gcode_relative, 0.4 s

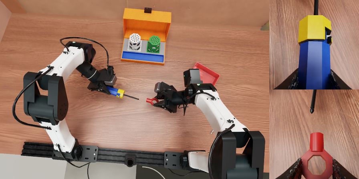R 245 -98 95, -2 76 -65, 96 -16 -22, 35. L 285 118 92, -35 -62 -70, -94 24 26, 32. Camera 56 -8 814, 32 2 -95, 7 -100 1

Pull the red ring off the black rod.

T1 G91 G1 X-0.7 Y-0.8 Z-2.6 A0.1 B-0.3 C-0.1 S24.0
T2 G91 G1 X0.1 Y-0.2 Z0.5 A0.0 B0.0 C0.0 S0.0
